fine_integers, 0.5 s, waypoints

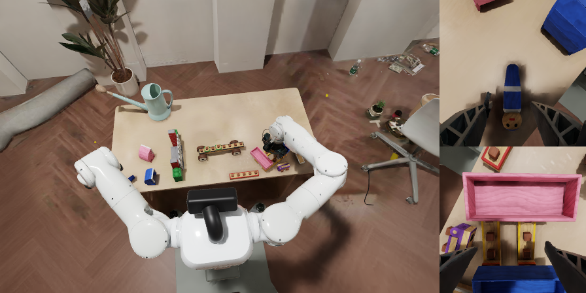R 451 -321 91, 0 0 -100, 83 56 0, 81. L 350 486 50, 18 -19 -97, -73 -69 0, 47. Camera -138 -21 1304, 46 -1 -89, -6 -100 -2
45130,-32082,9097,14674,27748,51,8084,35030,48581,4950,27693,-11911,3632,4675

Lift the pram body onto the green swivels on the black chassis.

44920,-32229,3049,14673,27762,51,8200,35017,48591,4947,27706,-11894,3652,4568
